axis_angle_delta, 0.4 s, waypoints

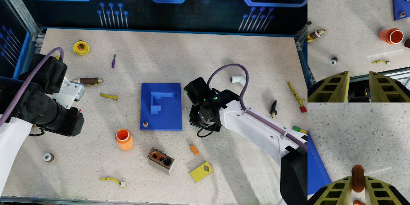R 332 -127 51, 22 -5 -98, -27 -96 -1, 15. L 240 258 236, 16 -4 -99, -21 -98 1, 26. Camera 34 34 826, 43 1 -90, 4 -100 1

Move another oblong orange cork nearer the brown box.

right position: -0.4 -0.9 0.0; rotation: -0.18 -0.25 -0.95 6.6; gripper: 0.0
left position: 0.0 0.0 0.0; rotation: 0.14 0.99 0.09 0.1; gripper: 2.5
